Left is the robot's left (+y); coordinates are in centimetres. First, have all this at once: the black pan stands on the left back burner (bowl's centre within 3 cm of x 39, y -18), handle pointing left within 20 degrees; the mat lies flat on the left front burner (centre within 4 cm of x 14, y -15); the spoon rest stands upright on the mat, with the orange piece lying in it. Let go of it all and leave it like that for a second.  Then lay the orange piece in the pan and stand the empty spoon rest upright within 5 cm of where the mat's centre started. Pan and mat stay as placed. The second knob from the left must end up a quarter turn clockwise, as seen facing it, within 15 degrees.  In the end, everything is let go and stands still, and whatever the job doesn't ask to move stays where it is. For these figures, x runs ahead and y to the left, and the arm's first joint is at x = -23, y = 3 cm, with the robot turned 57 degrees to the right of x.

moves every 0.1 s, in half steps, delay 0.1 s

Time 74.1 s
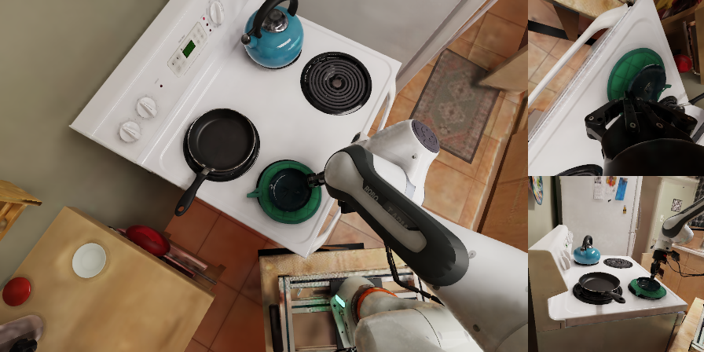C577 R538678282459591493411458483012e578552188

R523448499
R501422482504486497540
R478406465508474493540
R459422441512468491540
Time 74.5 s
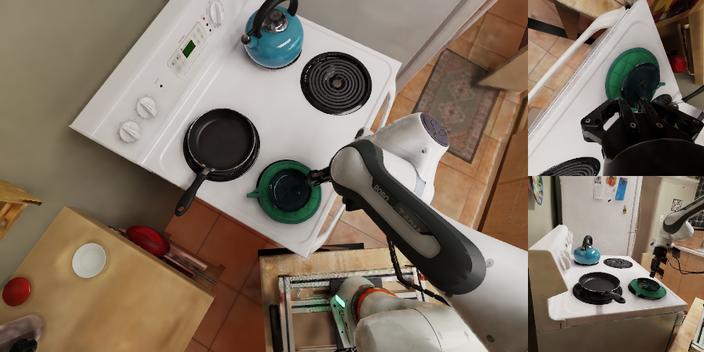C577 R538671282458590492412457479028e579552185

R449448422515466490540
R449474410515468490540
R457496403513468489535
R463506402513470489526
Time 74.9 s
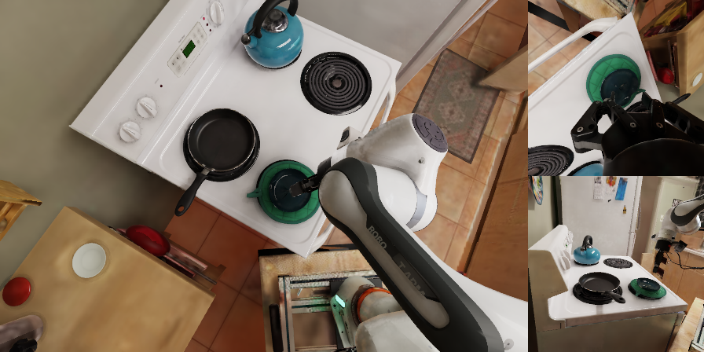C577 R528662274460591492417460461068e581555173

R463510402514470492516
R479510427511478492506
R476510427512480495500
R473510428513478498500
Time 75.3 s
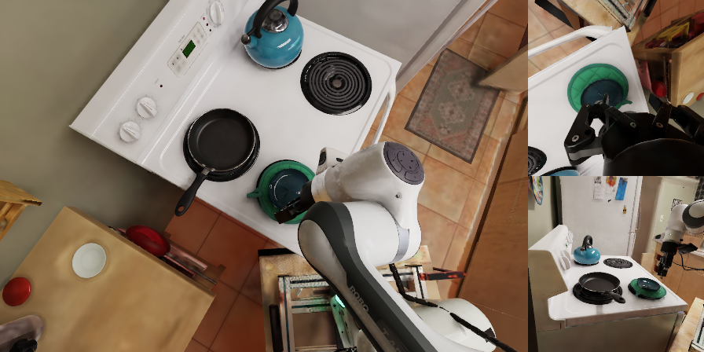C577 R520662262464593491423465447089e585558164

R462512420514476499500
R475512438513482498500e519534440
R475512438515482497500e522536439
R472512439517480498500
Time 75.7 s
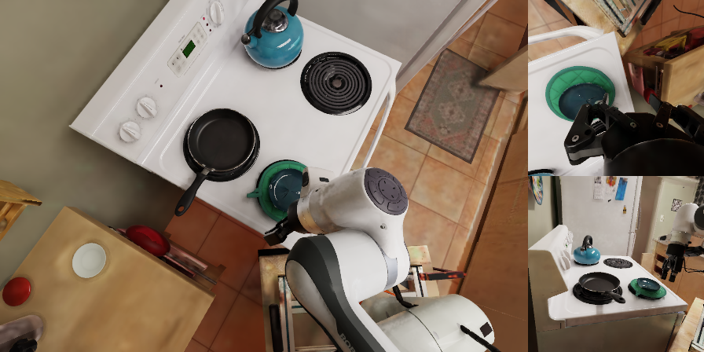C577 R513661252465593490430467437089e589561158

R464512428519476499500
R475512445516482500500
R475514445516482500500
R473514446518480501500
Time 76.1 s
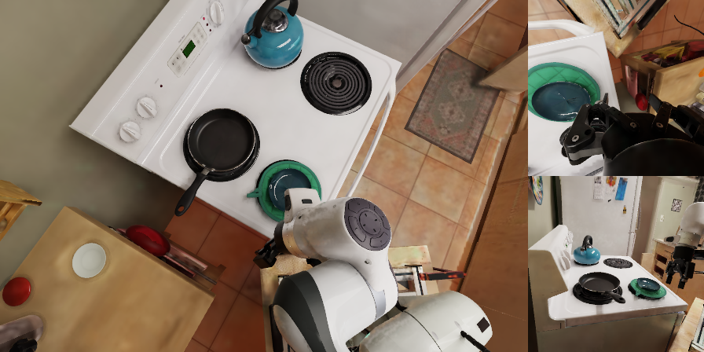C577 R506661242465593491439470427089e594564153

R464516437518478501500
R474516452516484500500
R472516451516482500500e523526471
R470514447517482502500e522524473
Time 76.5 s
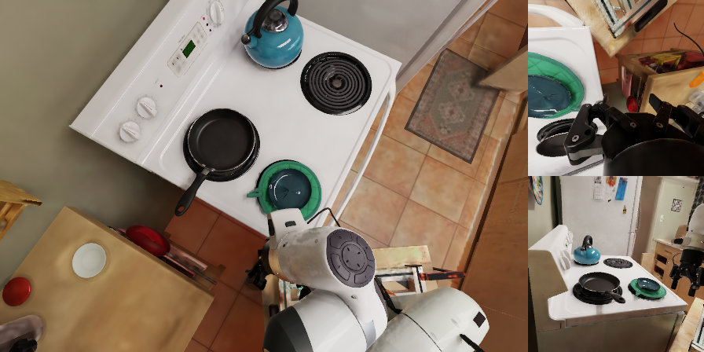C577 R499662232465593492448473419089e599567152

R462514440519478503500
R474514456517484502500
R473514453517482502500
R468514450517480502500
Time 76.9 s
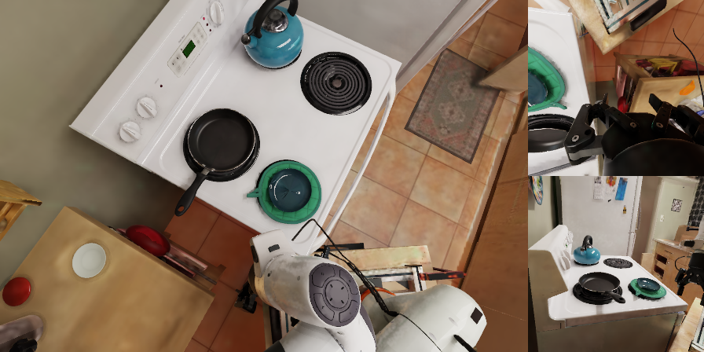C577 R493662222463593493458477412089e602568150

R459516441516478504500
R470514456514484503500
R464514453512482502500e497502496
R457512449513480505500e491496500
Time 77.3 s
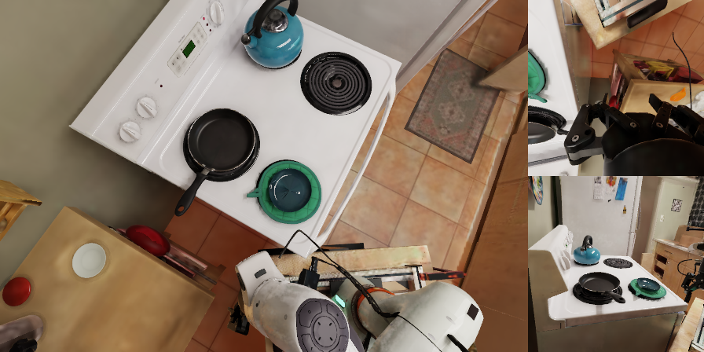C577 R487662213462592494468481407089e605569151

R447512439513476505500
R457512454511482504500
R455514450509480505500
R450514445509478505500
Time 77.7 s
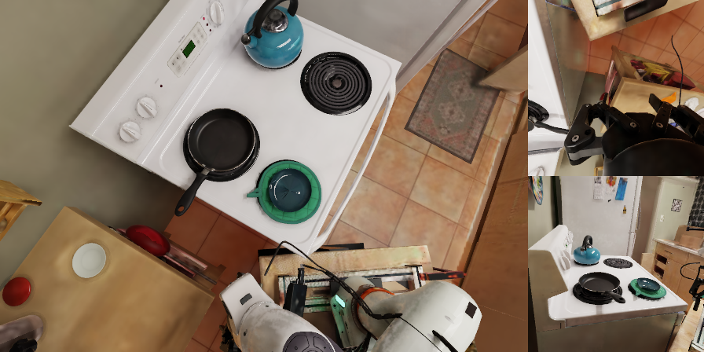C577 R481662205459591495479485403089e606569151

R443516434511476506500
R453516449507482504500
R451516443506480506500
R448514442508478507500e461476517
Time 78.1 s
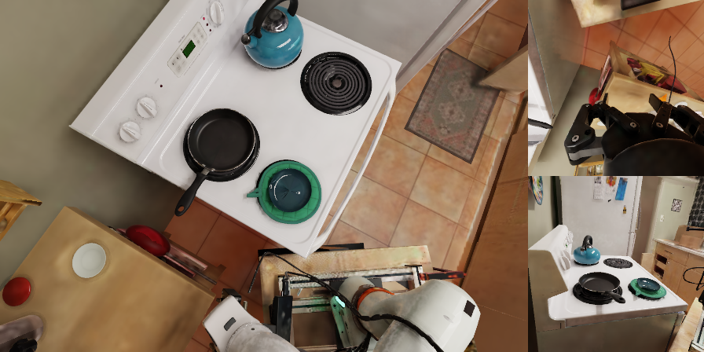C577 R474662196457590494490488401089e604567153

R440514431510476508500e454474521
R452514446506482506500
R451514443506480506500
R446516441505478507500
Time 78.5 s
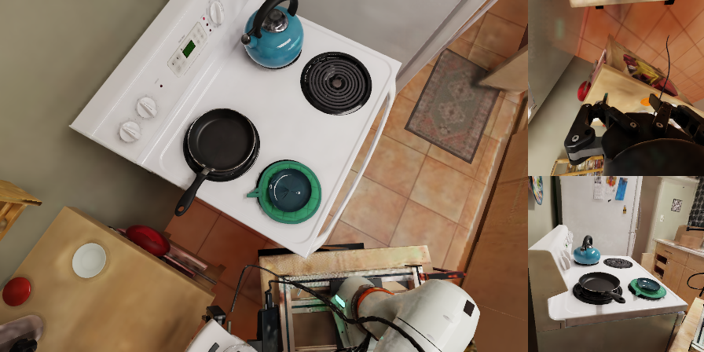C577 R467662186454588492501492400089e600565156

R440516431506476510500
R451516443503482506500
R449518443503482506500
R443520441503480506500
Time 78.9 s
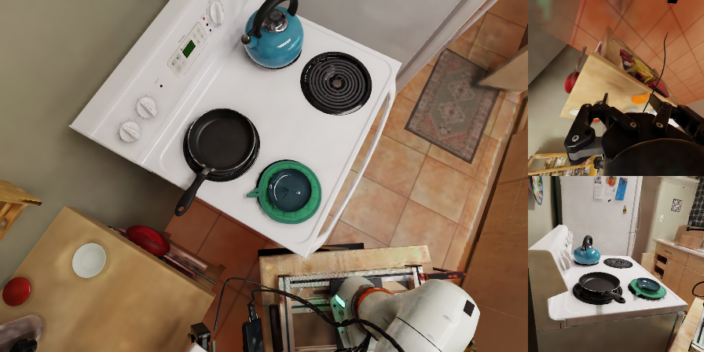C577 R461663177451586489513495401089e595561159

R434522434504478509500
R444520449501484507500
R439524448499484506500
R435528448499484506500
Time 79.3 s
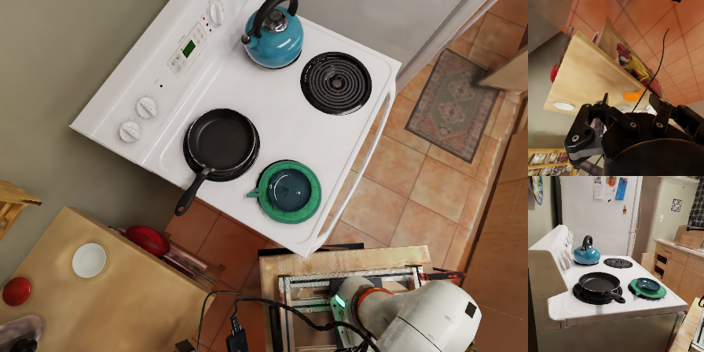C577 R454664168449585487522498403089e587558164

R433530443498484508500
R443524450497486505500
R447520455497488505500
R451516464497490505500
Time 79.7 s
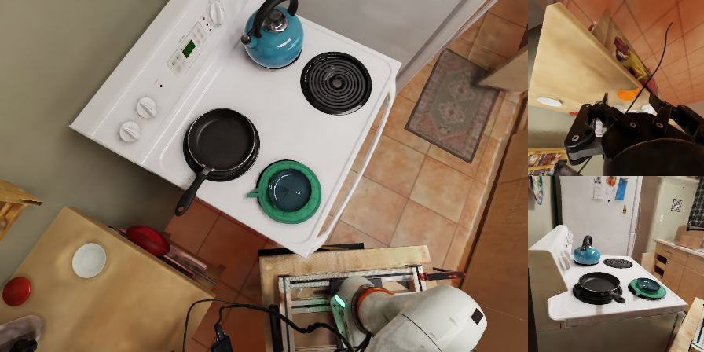C577 R447668161447583484529500404089e575556170

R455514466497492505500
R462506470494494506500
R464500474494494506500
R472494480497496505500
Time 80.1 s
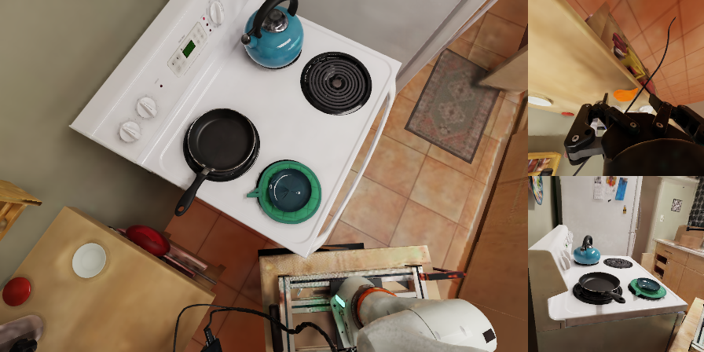C577 R442672157447583482533500405089e565556176

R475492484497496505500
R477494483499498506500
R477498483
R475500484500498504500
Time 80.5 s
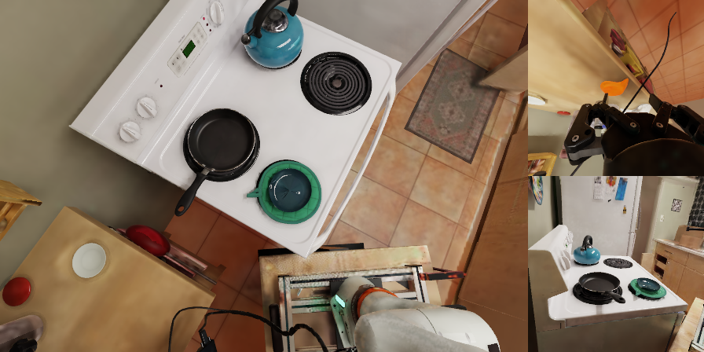C577 R440673154446582479534499406089e562556177

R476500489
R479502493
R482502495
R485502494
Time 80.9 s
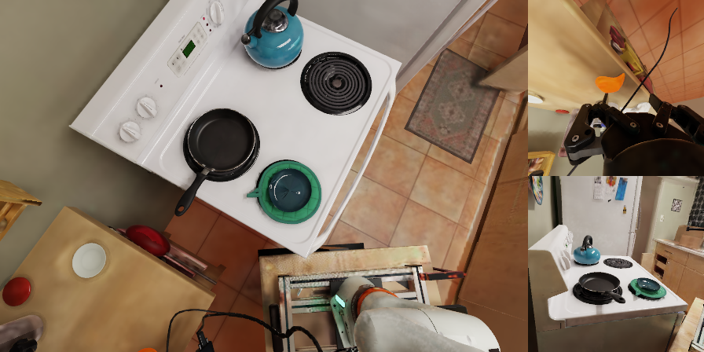C577 R439672153445581479535499406089e561557175

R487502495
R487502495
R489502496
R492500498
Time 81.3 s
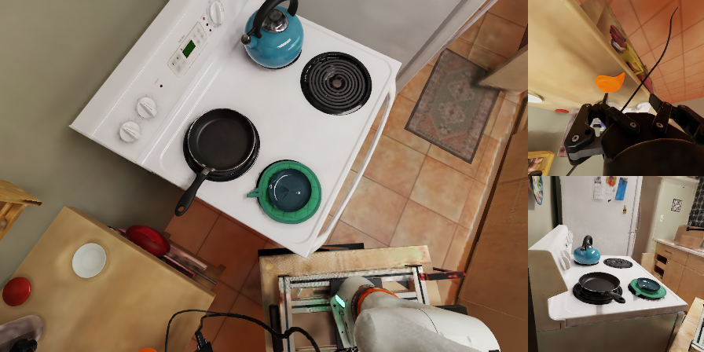C577 R438673153445581479535499406089e561557174

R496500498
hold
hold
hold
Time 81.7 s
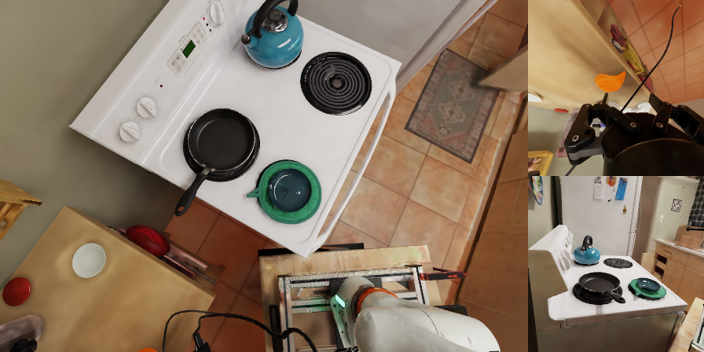C577 R437673153445581479535500406089e561558173

hold
hold
R478504506498504504463
R455510512496508507463
R429518520498510512466
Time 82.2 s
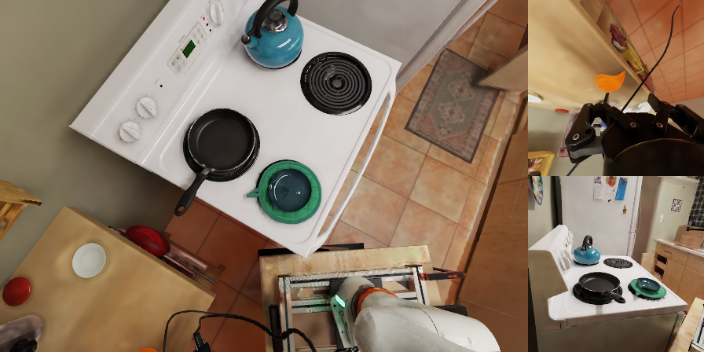C577 R436673153444580479534499406080e560558172

R409522528499512515477
R421522523502510513488
R415524522504512514500
R411524520504512514500
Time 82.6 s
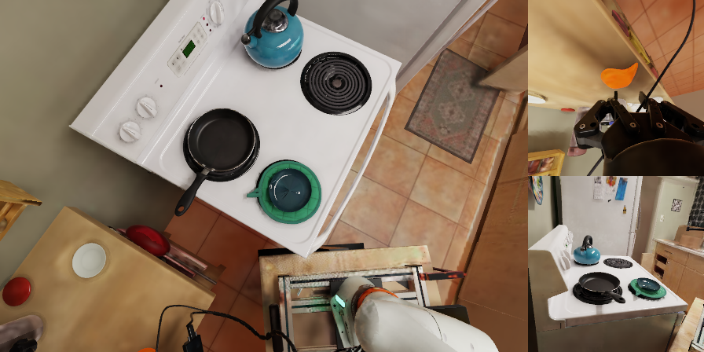C577 R426675156438576479528497404051e554563164

R428518515505510512500
R442532514506508510500
R458542511505506507500
R483538511506502506500
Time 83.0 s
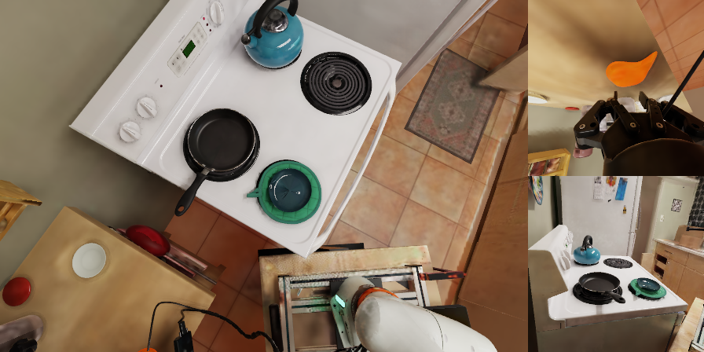C577 R417680158434573482523497403052e549570155

R504526514505502503500
R520510513504494500500
R530496512505488496500
R549494511506476489500
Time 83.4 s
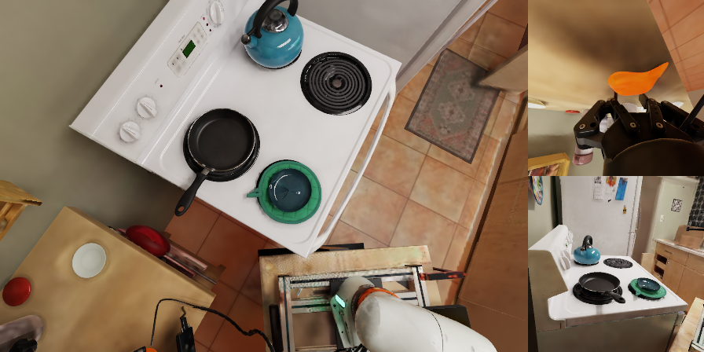C577 R417685159433573484523499403052e547575151

R567492512507464483500
R580492512506458476500
R590492515506454473500
R593494514506454472500
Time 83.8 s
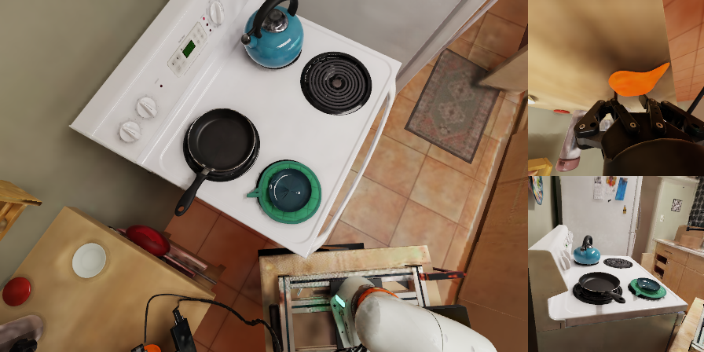C577 R421685160441578478540504408052e547571155

R591494513506454473500
R588494514507456474500
R585494515509456475500
R582494518512456475500
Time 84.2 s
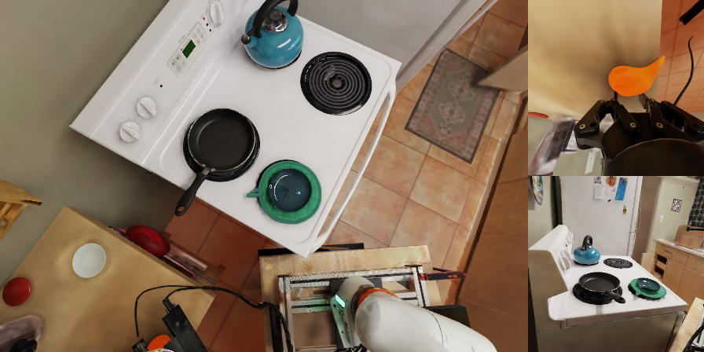C577 R429685164458586470562503421052e550566162

R578496520514456478500
R573496524516456479500
R571498528518454480500
R564498528516456484500
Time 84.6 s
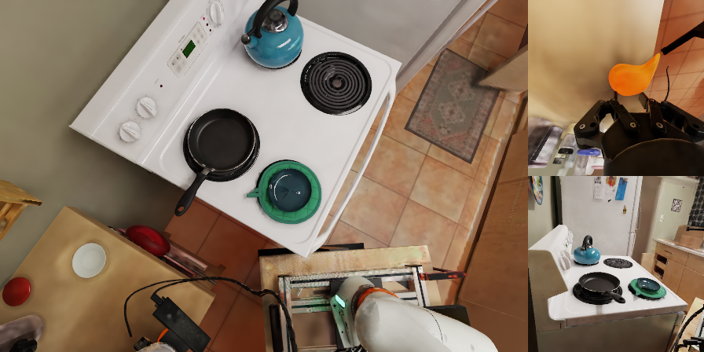C577 R438685167475592471578502438052e551563166

R560498528517458486500
R550498525515464490500
R543496521512468491500
R537496516508474493500
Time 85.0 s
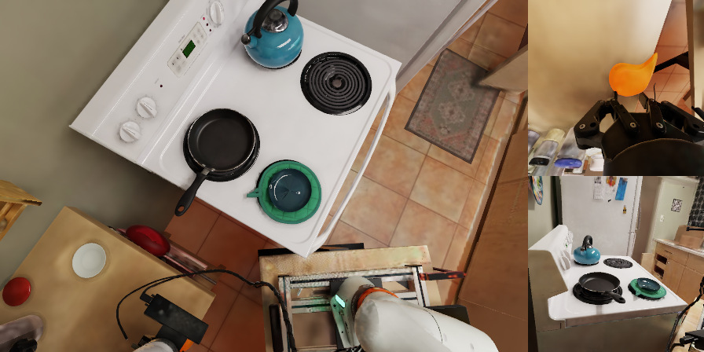C577 R444686172486596475589501454052e552562167

R530496512507480495500
R523496508504486497500
R520496504501490498500
R519472503501494498500
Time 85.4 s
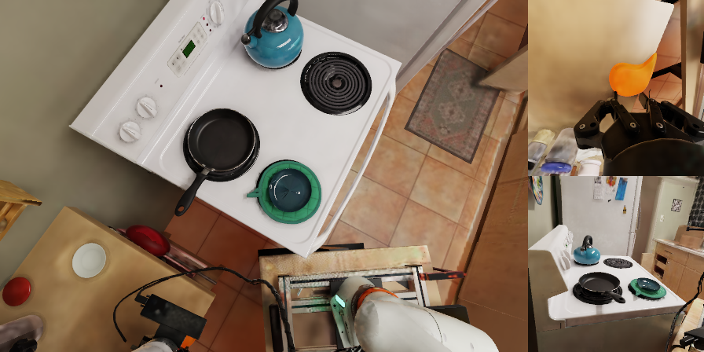C577 R446686173490597478592501461052e553562167

R519448503
R523444508507510499537
R527454508512526500537
R534476512519536499533
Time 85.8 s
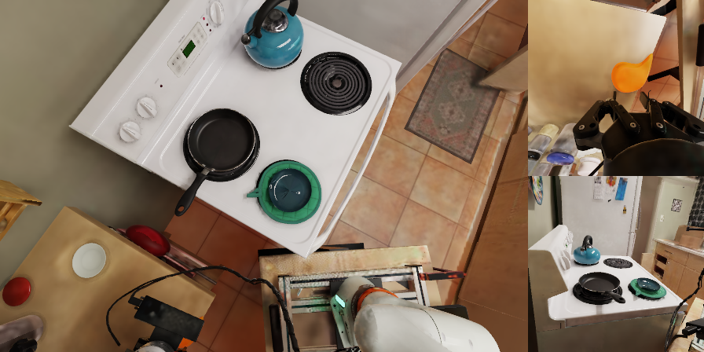C577 R445679175489598481592503461060e556561167

R539498517524540497523
R531508522523530496513
R527512531526530498500
R523510538528530499500
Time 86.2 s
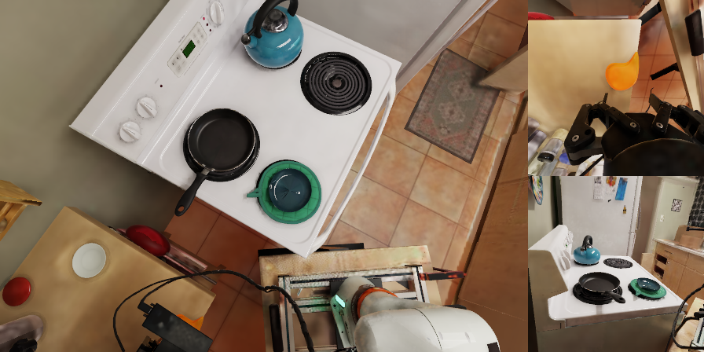C577 R448677174488599488585504448089e562561164

R523508538528530499500
R525506537529528498500
R526506535527528497500
R527504533525526496500
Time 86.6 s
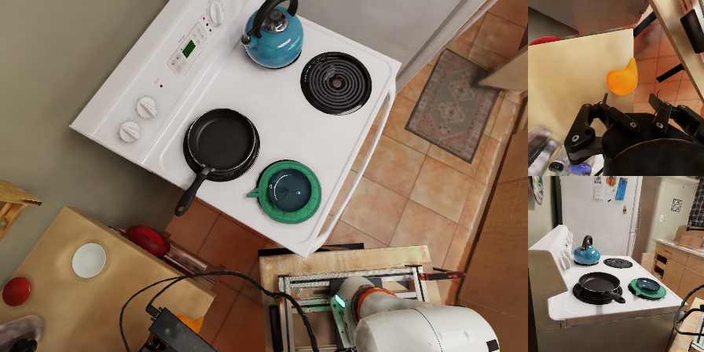C577 R449678177488599498578509438089e564564156

R527502531521522495500
R522500526515516497500
R520498522511510497500
R517498519508508498500
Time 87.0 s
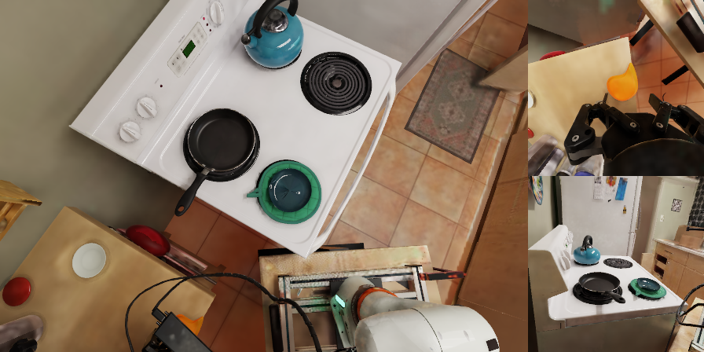C577 R450678179489599506573513433089e565567150

R517496514505506498500
R517496514505506498500
R518498510504504497500
R515502506
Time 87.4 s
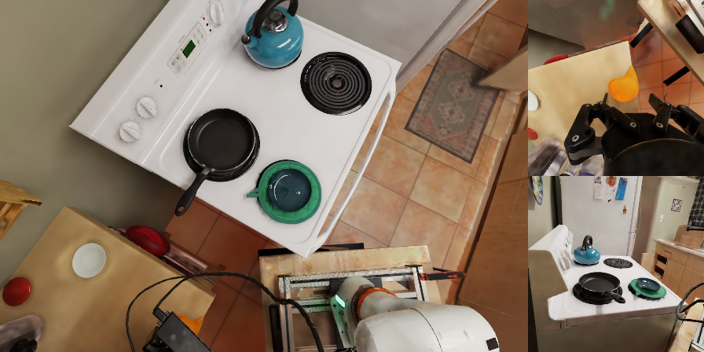C577 R451678181489599509571514431089e566568149

R510504503
R504504502
hold
hold
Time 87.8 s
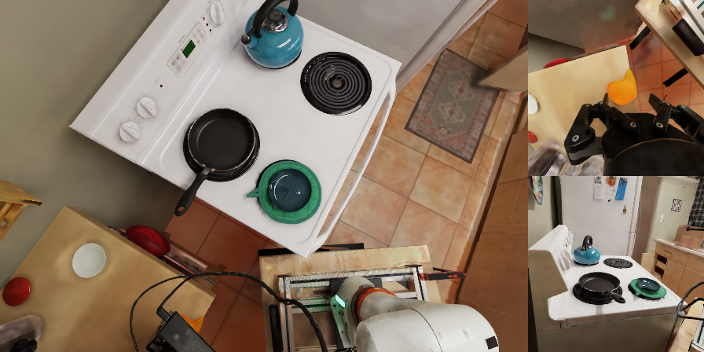C577 R453678181491599510571513431089e566568149

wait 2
R491516504500504500500
R484528507502508501500
R482534508502510501500
R477536508501510503500
R473532503500508504500
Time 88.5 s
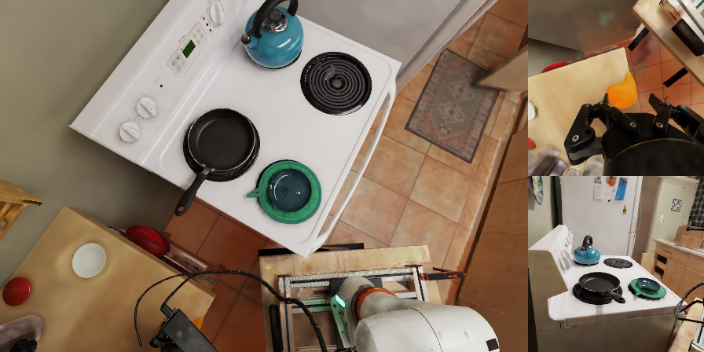C577 R454681182493599511569513429089e565568149

R470528500499506506500
R470524497499504506500
R471520495499504506500
R472518494497502505500
